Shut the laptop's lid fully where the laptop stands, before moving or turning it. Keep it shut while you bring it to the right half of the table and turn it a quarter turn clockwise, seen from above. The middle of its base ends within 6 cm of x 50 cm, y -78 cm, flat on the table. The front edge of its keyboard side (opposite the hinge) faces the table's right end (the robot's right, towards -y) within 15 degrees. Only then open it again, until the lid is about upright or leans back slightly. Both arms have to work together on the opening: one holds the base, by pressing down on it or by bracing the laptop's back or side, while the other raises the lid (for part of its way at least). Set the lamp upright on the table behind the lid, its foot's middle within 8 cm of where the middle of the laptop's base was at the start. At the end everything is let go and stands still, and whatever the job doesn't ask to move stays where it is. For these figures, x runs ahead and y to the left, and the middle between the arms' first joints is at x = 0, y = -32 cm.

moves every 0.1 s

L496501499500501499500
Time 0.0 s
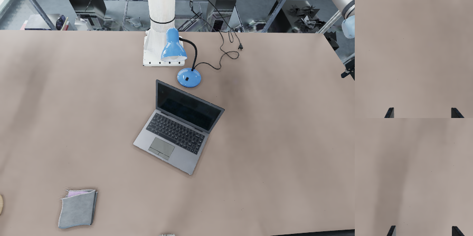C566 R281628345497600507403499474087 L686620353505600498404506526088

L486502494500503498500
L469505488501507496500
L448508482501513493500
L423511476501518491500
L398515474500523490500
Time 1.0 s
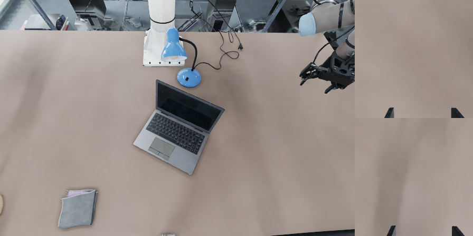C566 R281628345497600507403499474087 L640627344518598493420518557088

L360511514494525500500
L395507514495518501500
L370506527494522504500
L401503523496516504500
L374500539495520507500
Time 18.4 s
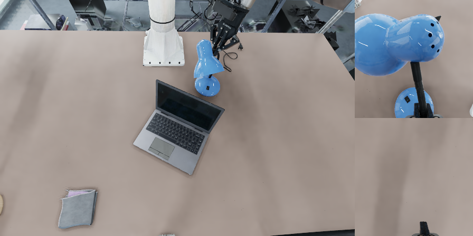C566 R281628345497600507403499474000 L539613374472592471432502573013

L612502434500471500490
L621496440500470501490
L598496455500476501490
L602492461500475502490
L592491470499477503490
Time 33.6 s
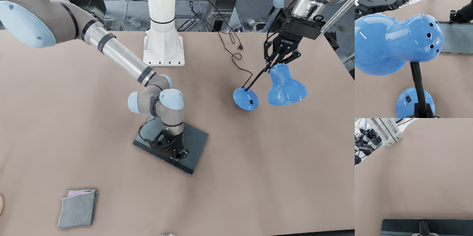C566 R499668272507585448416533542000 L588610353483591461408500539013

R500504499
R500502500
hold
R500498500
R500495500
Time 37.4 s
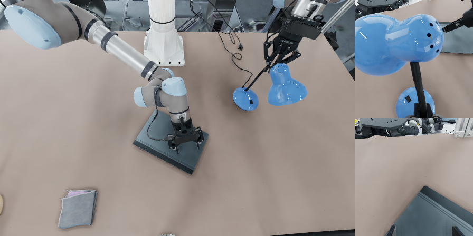C566 R514664284525582448404513474087 L588610353483591461408500539013

R533502530486457515500
R532501530486458514500
R531500530485459514500
R529500529485461513500
R527499529485463512500
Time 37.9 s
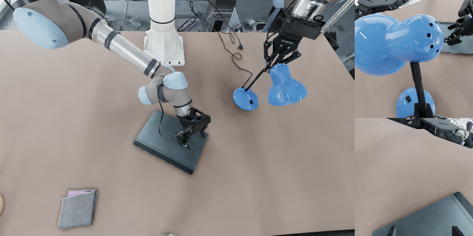C566 R524664292536578449424493436087 L588610353483591461408500539013

R525499527485466511500
R522499525486469510500
R519500522487473509500
R516500519489477508500
R513500515491482506500
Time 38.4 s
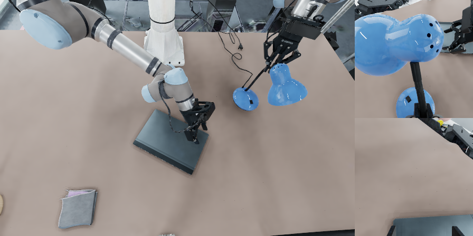C566 R531664299544575451449476418087 L588610353483591461408500539013

R509500511493487504500
R506500508496492503500
R503500505497496502500
R501501503
hold
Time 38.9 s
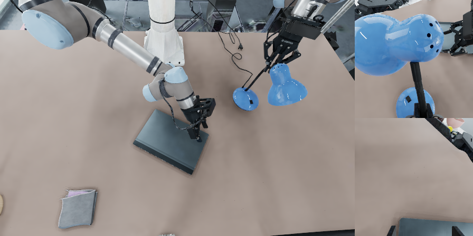C566 R532664301546574451457471415087 L588610353483591461408500539013

hold
hold
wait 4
R500506499
R500512498
R500518497501499500500
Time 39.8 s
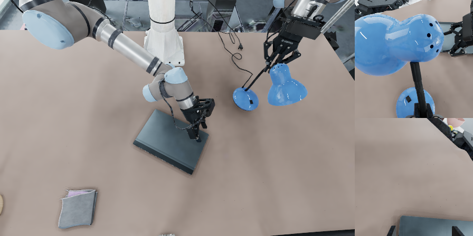C566 R532665302545575451457470415087 L588610353483591461408500539013

R502515498
R502515497
R501514496
R500510495
R500506495
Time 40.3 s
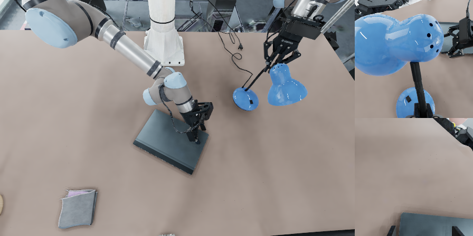C566 R531671301546575452458471414087 L588610353483591461408500539013

R500502494
R499499493
R499497492
R498497492499501499500
R498496492
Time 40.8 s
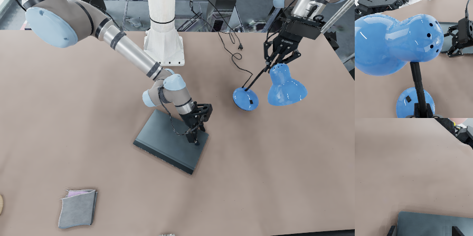C566 R531672300546575452458471414087 L588610353483591461408500539013

R497496491499503499500
R497496490499503499500
R495496488499504499500
R494497486499505500500
R492497483499506500500
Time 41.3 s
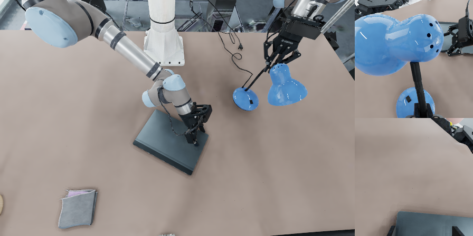C566 R530671299545574451455471415087 L588610353483591461408500539013

R490497481499507500500
R489497480499507500500
R487497478499508499500 L497500499
R486497476499509499500 L494500498
R487497479500508499500 L494500497
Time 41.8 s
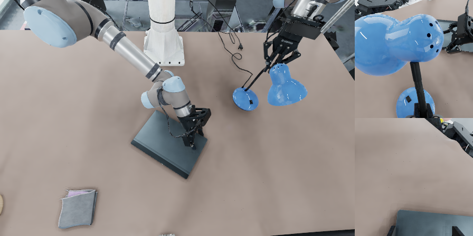C566 R527671294542574447449471419087 L587610352483591461408500539013

R486497478500508500500 L492501496
R486497478500508500500 L490501496
R486497479499508500500 L490501496
R485497478499508500500 L489502495
R483497478499509500500 L488502495
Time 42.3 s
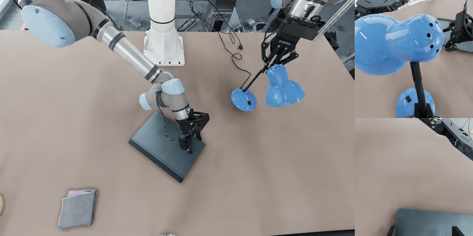C566 R523671289537574444443471423087 L584610351483590461408500539013

R483497478499509500500 L489502495
R482497478499509500500 L488502494
R481497479499509500500 L488501494
R482498480499509500500 L488501494
R480498479499509500500 L488501494
